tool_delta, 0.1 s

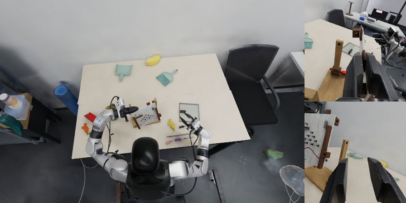R 166 908 400, -74 -24 63, 67 -24 70, 28. L -106 827 413, 93 15 32, 35 -22 -91, 5. Camera 1110, -2 88 48, 100 2 0

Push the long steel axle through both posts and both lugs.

R513526485498501499501 L486486507497494508495
